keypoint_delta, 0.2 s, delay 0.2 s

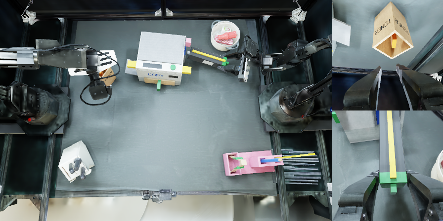R 218 844 416, -88 43 22, 24 0 97, 36. L -234 748 370, -8 92 37, -96 3 -28, 23. Camera 906, 0 97 25, 100 0 0

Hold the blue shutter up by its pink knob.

R500500500509500535491500464 L549483536528517451529506474
